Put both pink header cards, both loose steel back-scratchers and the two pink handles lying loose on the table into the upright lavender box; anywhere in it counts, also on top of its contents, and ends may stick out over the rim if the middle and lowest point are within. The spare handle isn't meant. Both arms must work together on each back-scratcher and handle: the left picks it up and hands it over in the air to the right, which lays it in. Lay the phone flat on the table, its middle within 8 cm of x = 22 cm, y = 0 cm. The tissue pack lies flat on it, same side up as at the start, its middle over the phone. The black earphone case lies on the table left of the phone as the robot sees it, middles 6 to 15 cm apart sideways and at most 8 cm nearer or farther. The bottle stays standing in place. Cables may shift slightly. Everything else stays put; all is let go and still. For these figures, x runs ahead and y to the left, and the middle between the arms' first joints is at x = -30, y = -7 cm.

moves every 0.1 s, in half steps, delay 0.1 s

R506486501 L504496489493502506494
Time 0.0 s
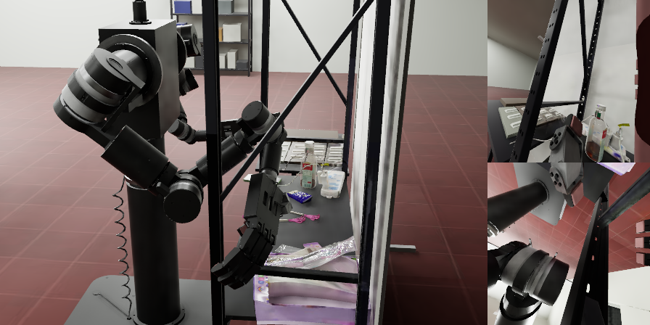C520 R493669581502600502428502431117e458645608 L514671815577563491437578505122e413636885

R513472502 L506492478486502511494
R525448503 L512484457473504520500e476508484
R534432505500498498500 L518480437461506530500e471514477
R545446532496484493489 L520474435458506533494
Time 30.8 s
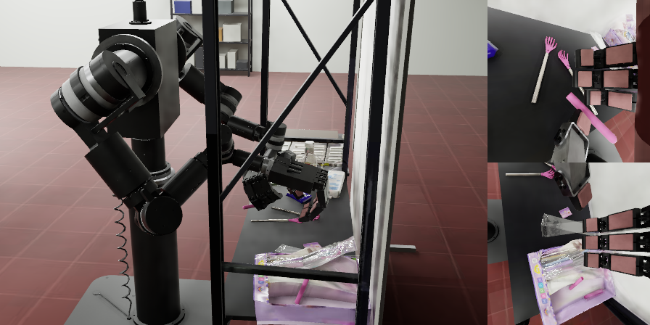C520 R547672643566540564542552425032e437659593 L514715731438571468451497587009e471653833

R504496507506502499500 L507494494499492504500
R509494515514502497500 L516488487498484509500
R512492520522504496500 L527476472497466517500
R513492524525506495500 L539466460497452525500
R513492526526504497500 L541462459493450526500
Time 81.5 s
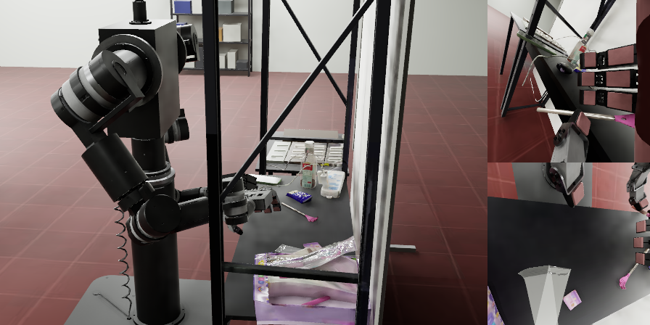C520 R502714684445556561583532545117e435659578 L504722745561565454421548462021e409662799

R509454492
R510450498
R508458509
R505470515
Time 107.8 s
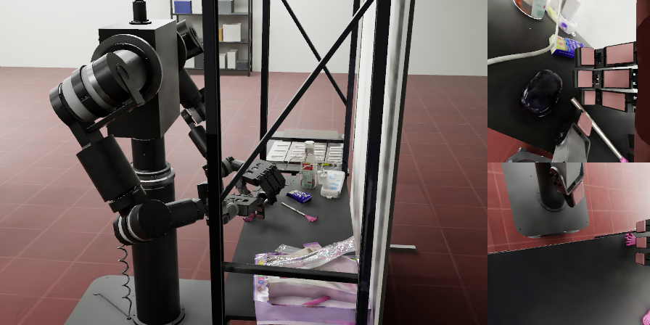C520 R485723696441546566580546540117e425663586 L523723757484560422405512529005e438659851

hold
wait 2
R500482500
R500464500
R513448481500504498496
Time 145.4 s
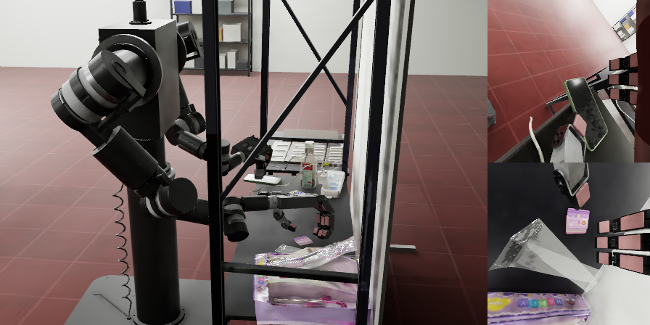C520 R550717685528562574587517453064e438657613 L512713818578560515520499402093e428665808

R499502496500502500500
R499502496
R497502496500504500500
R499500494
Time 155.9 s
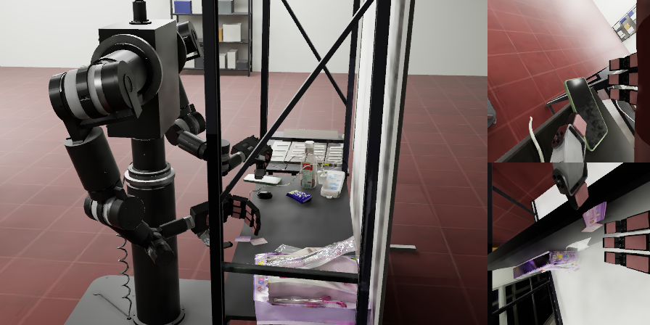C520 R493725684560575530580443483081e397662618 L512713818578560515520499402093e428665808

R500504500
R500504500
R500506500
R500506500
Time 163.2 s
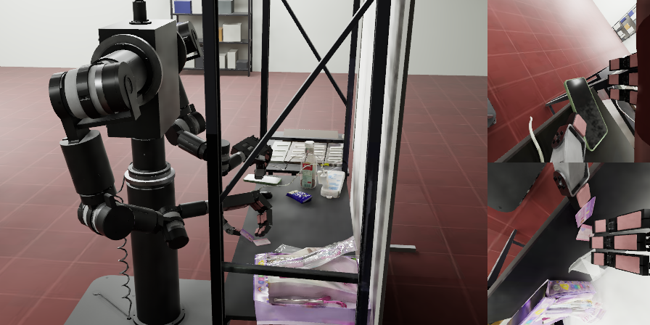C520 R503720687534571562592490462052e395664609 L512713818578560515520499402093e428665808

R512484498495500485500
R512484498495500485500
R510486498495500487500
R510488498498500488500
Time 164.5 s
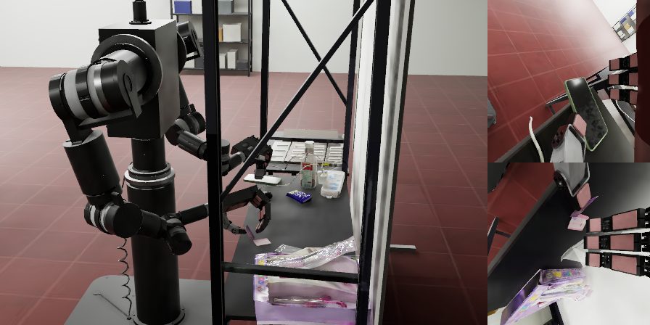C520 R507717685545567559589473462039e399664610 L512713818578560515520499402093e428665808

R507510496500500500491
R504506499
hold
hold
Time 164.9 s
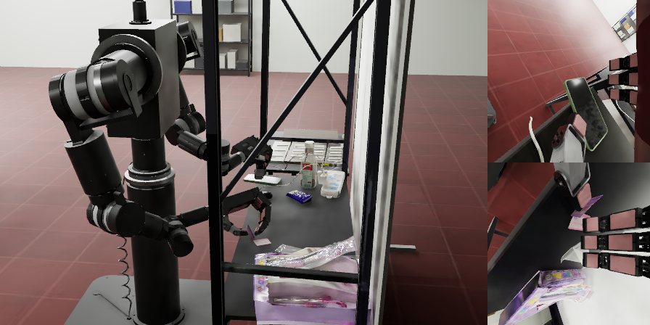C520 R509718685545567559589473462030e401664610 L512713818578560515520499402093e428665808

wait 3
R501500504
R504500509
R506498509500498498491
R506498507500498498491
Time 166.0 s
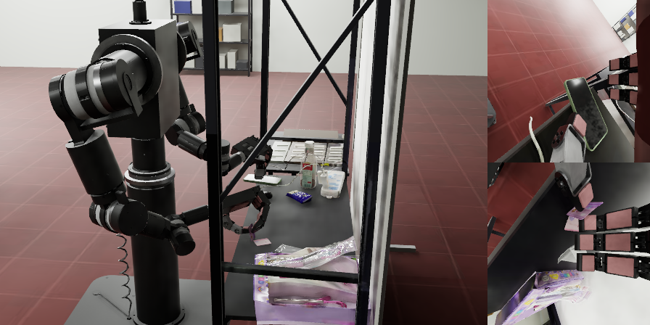C520 R510717687545567559589472463012e402664611 L512713818578560515520499402093e428665808

R506490499
R511480496
R515476493
R517474493
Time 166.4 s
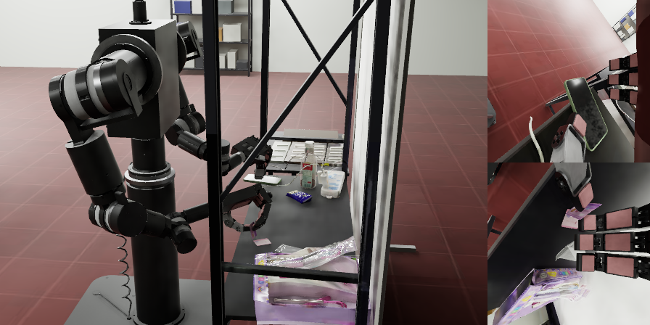C520 R511715686545567559589472463011e402664610 L512713818578560515520499402093e428665808

R511484496
R504496497
hold
hold
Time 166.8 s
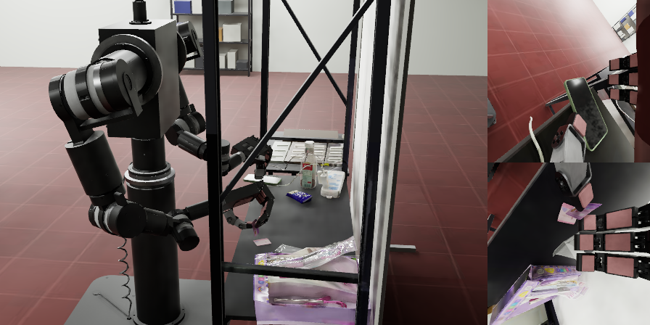C520 R513712685545567559589472463012e402664609 L512713818578560515520499402093e428665808

hold
L501506504504500507500
L503510505507500517500
L508518509512498528500
L510526510513498536500
L509524506509498523500
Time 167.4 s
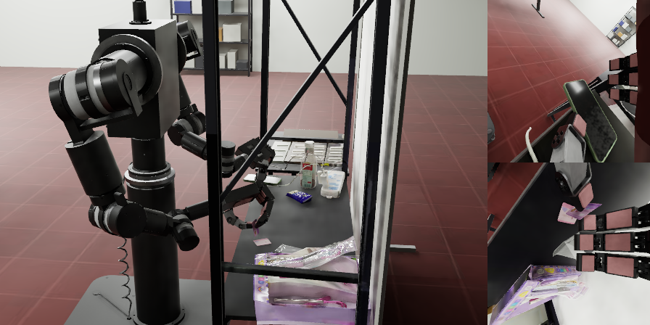C520 R513712685545567559589472463012e402664609 L513717820567571521520510402093e432664806

L505520503504500507500
L500510502
hold
hold
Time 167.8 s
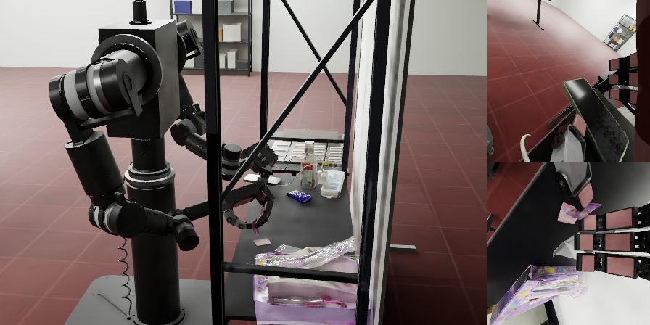C520 R513712685545567559589472463012e402664609 L514720821562575523519514403093e435664804

hold
L500502500
L502504500
L502506500
L500504498
L500504498
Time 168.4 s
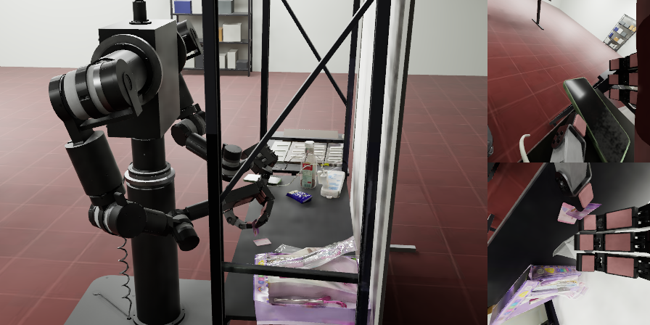C520 R513712685545567559589472463012e402664609 L514721821562575523519514403093e436664804

L500504500
L500504500
L500504500
L500504500498498500500
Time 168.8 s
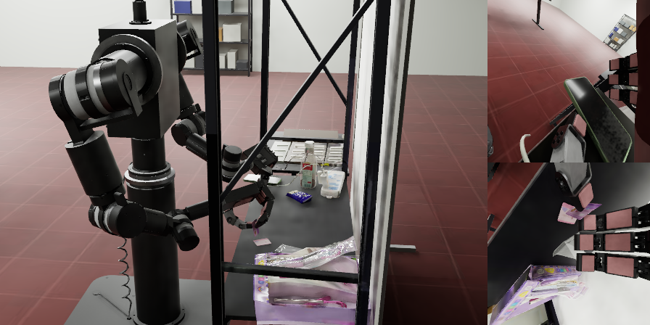C520 R513712685545567559589472463012e402664609 L514721821562575523519514403093e436664804

L500500500500500500500
L500500500
hold
hold
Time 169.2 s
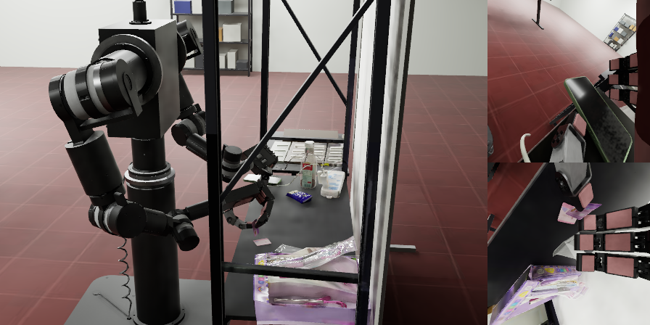C520 R513712685545567559589472463012e402664609 L514722821562575523519514403093e436664804

hold
L500502502496498501494
L501502504493498504494
L501502506493498504493
L502502508494498501492
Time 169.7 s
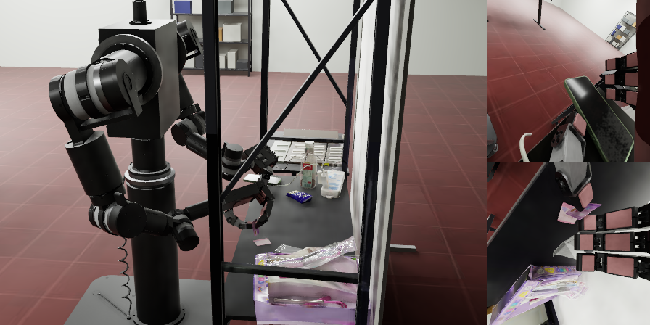C520 R513712685545567559589472463012e402664609 L514722821560577521520511403082e436664805

L501502506496500501491
L501502506498500500489
L500500502500500500485
L499500506500498500483
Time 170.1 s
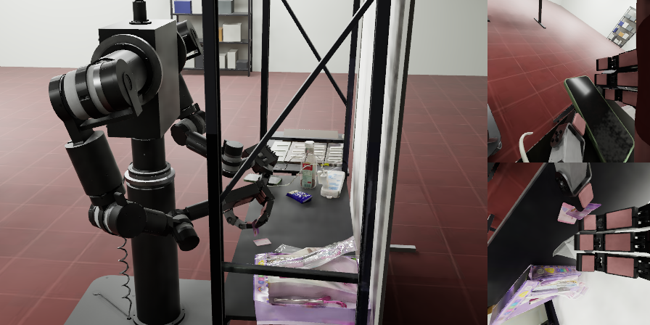C520 R513712685545567559589472463012e402664609 L514722821560577519520509402060e435664806

hold
hold
L506492499
L509486496
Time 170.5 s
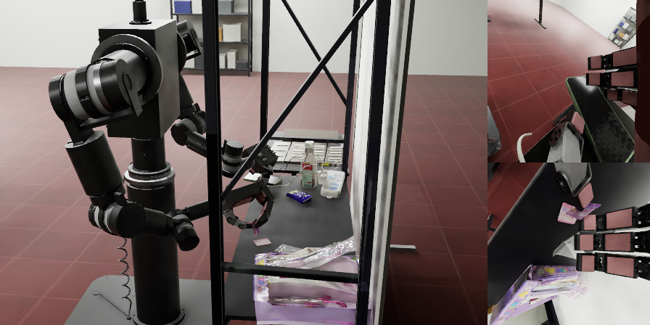C520 R513712685545567559589472463012e402664609 L514721822560578520520509403051e435664806

L511484496
L511484496
L507490496
L504498499
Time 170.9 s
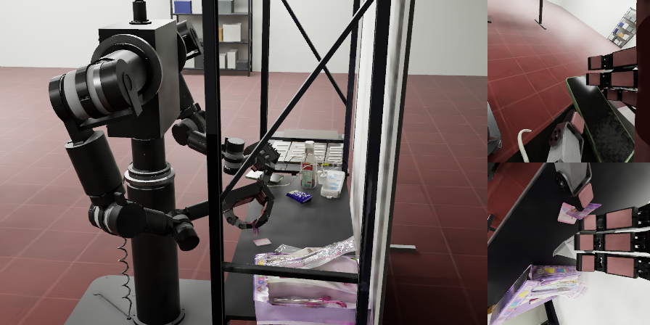C520 R513712685545567559589472463012e402664609 L516719821560578520520509403051e436664806

hold
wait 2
R508488490503508504500 L501484494
R517476482505516505500 L504468489
R528456466510528508500 L508454478500504500500
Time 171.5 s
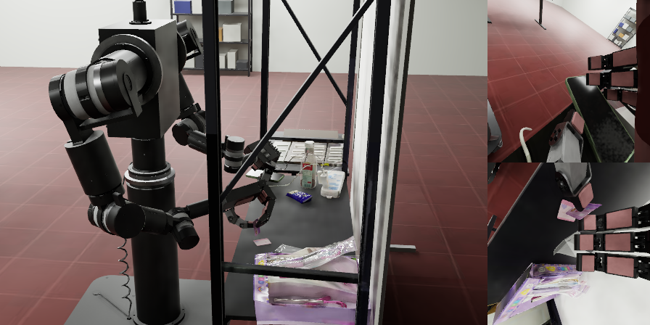C520 R515710684547567558587474459012e401664611 L517716820560578520520509403051e437664806

R539438451515538511500 L512444467500508500500
R544434444517542513500 L522448447500522498500
R543434442515544513500 L529454429500534498500
R543442430513542514500 L531458420500540500500
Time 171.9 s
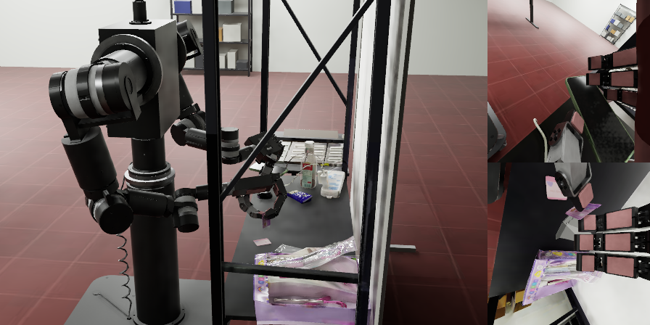C520 R523697672557566549574485434012e396660624 L521705811562578513508510401051e435664806

R545450418515540513500 L534460416498544500500
R546456403513538512500 L531468412498546500500
R544462395510536510500 L529474411500544498500
R545466389509536513500 L525486409500544498500
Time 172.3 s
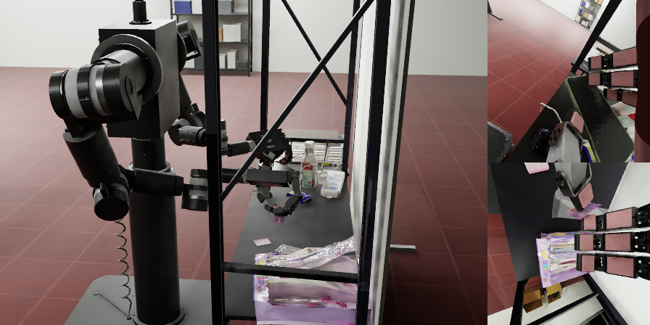C520 R533687653563569536552497415012e399652640 L528697792562578491475509404051e431665809

R545466387509534513500 L524496405500544500500
R541476388508528511500 L521504404500542500500e498502509
R538484386506522511500 L521508402500542500500e502500508
R533494379503518514500 L517510403500542500500
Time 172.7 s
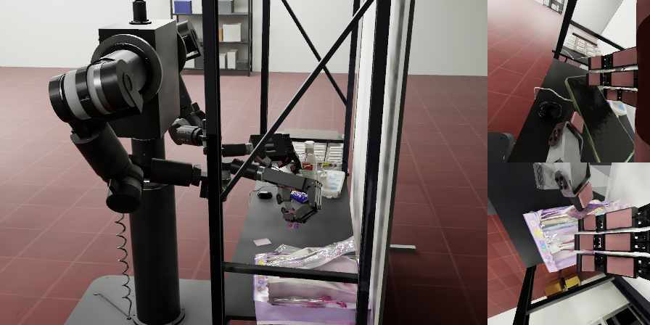C520 R541682628563574524531505405012e411647646 L533697771556577471445509417051e432665812

R530500378503512514500 L519508404500542500500
R525510383503510514500 L520512406500540500500
R523518389502510512500 L520514408500538500500
R516544419501506506500e537520452 L517522413500536500500
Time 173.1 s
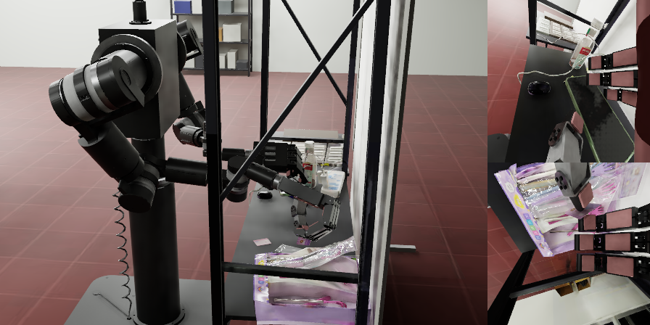C520 R547683602556580520521509403012e423647643 L537699750544577455422509438051e436665814

R511564445502502502500e514538430 L514530418500534500500
R505568462 L511538422502530500500e516498489
R502564477 L510540427502528498500e510498478
R499554486 L505546436500524500500
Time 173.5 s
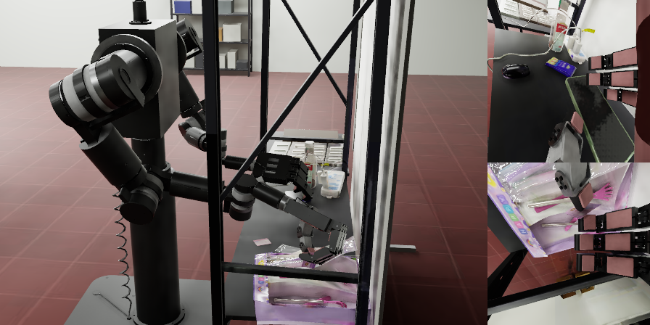C520 R549696592556580520519511403012e427652632 L540707731532577445409509460051e442664813

R498542490 L507550444500520500500
R499522494498500502507 L505550464502510500500
R500504498498500502507 L504552481e487498456
R500498502500500500514 L502536489e474500462
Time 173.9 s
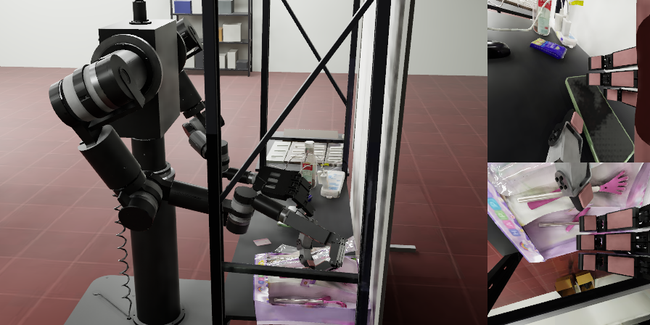C520 R549703590555581519519510402018e427654626 L541718722525577442405509470051e446663809

R500500500500500500513e499506486 L498520498
R497474505e497500505 L498508500500500500514
R496446511 L498502500500500498514
R491432528502500498500 L496498501500500500524e474502491
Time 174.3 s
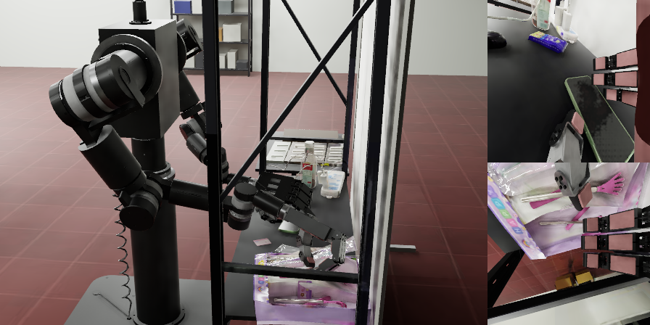C520 R549699590554582519520509402031e426654628 L541722721526577442405509470063e443663804

R488422539504498497500 L496498501500500500521e469502488
R475444570507490494508 L493490506498500500516
R468468596508484490508 L493480506500500500509
R459484612508480490511e422512508 L496456519500494502500
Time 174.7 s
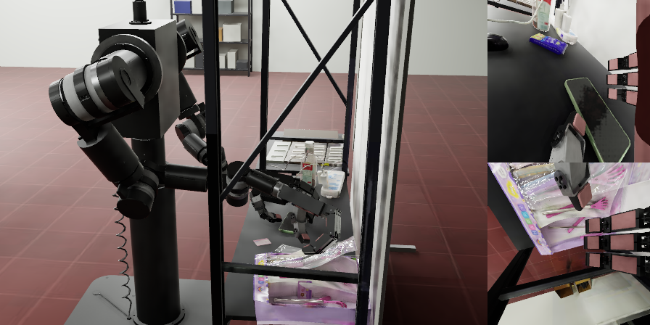C520 R545685601556579523525511404038e420650639 L540720721526577442405510471093e438664803

R457492621510478488509e419520492 L498434533502490502500
R455502621508476488511 L501448565505474503494
R451510620506476491508 L504466591507460505493
R448522617507474493505 L506476593507456505495
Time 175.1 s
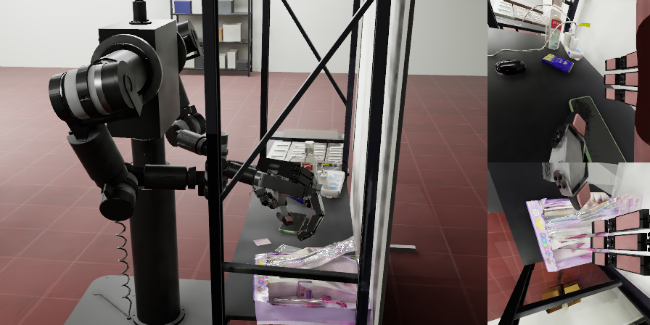C520 R536684627558572538541514410056e404653639 L540708733533580450410511458086e429664801

R447534613505472493500 L508480592509456504495e481488455
R444542609503474495500 L515492585509462504500
R442548608503474495500 L519506576507468505500
R446552605505474495505 L526514568509472504500
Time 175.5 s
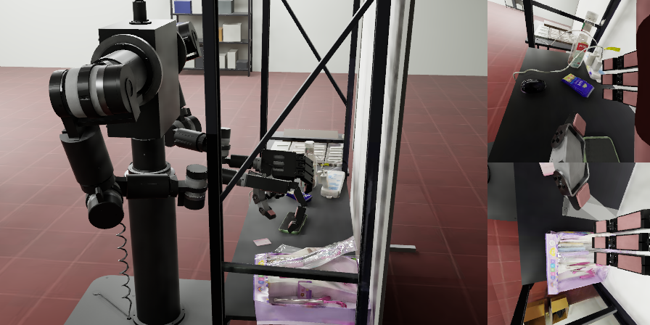C520 R525690651554566552558516420059e393657629 L543706752543584468427512433081e426662794

R449554600503474495505 L529522564509476506500
R458558584502478498500 L524520548507482505500
R465566570502482498500 L517516535507486503500
R476572554502486500500 L510506518504494501500e524500507
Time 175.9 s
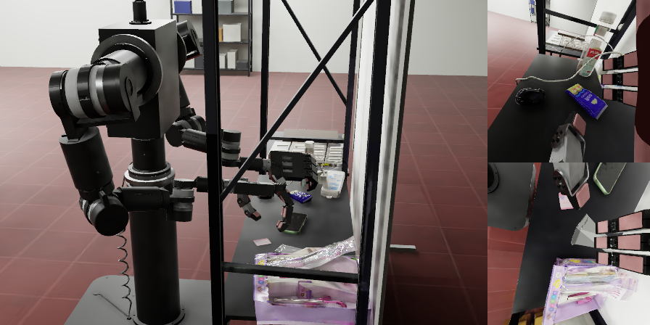C520 R516702671546562564571517432063e393661619 L548710764544588480438514423081e432660790

R484578540500488500500 L505500503e515504513
R489562529500492500500
R493546516e515500503
R495524507e504498507
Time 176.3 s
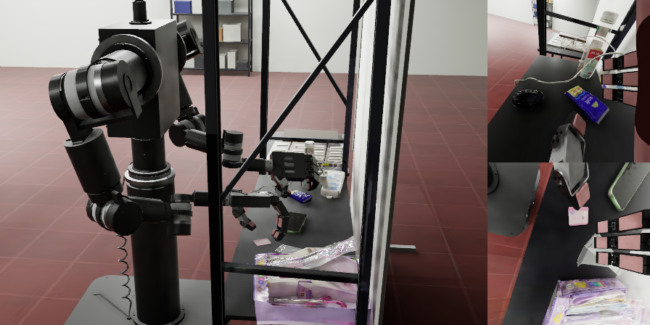C520 R513715680542561568576517438063e399663615 L549711766544588482439514422081e435661791

R498508498
R498504498
R497504496
R497504496
R497504496
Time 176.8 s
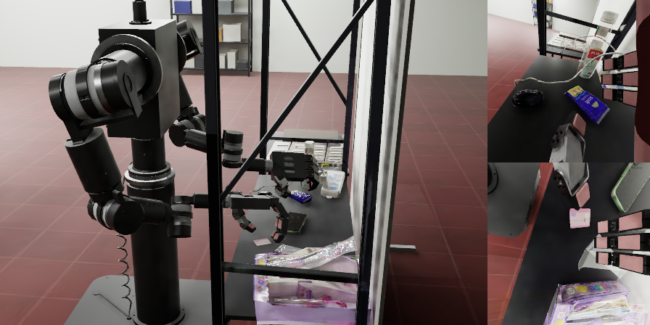C520 R513717681541561568576517438063e400663616 L549711766544588482439514422081e435661791

hold
hold
hold
hold
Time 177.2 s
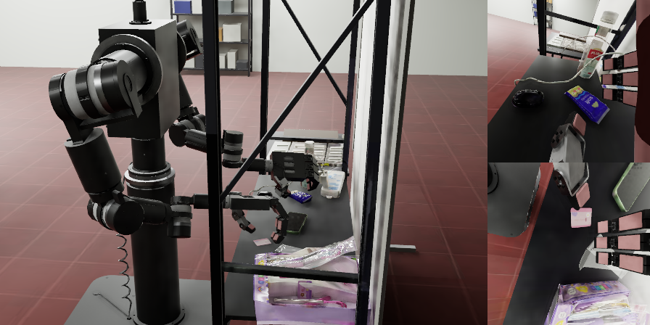C520 R513717680541561567576517438063e400663615 L549711766544588482439514422081e435661791

R500502500
R498504500
R498504500
R500506500
R500506500498498500500
R500504500
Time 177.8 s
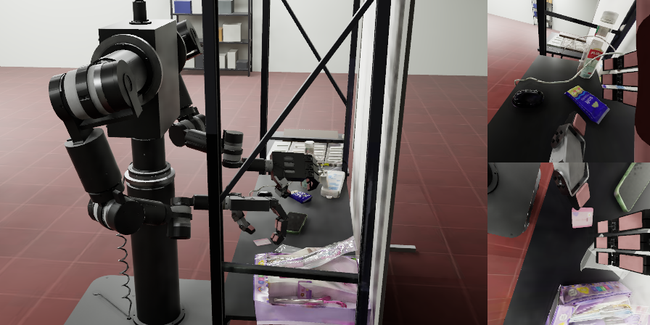C520 R513718680541562567576517438063e400663615 L549711766544588482439514422081e435661791

R500504500
R500506500
R500506500
R500504500
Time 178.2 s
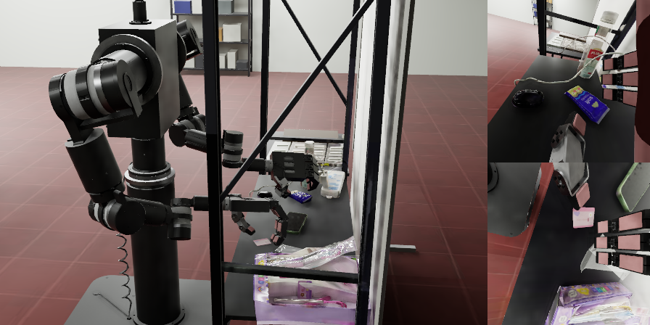C520 R513719680541562567577517438063e401663615 L549711766544588482439514422081e435661791

R500504500
R500504500
R500504500
R500506500
